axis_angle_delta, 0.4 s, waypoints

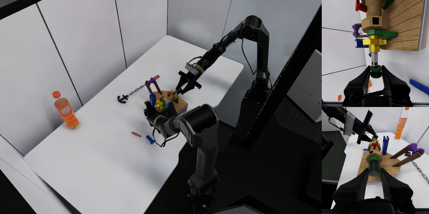R 319 -68 113, 21 88 -43, 97 -24 -1, 30. L 367 142 108, 76 -37 -54, -53 13 -84, 29. Camera -38 620 937, 36 -51 -78, -82 -57 0

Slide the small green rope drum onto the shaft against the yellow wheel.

right position: 0.0 0.0 0.0; gripper: 1.5
left position: 0.0 -0.2 0.3; rotation: -0.33 -0.94 0.10 0.4; gripper: 1.6
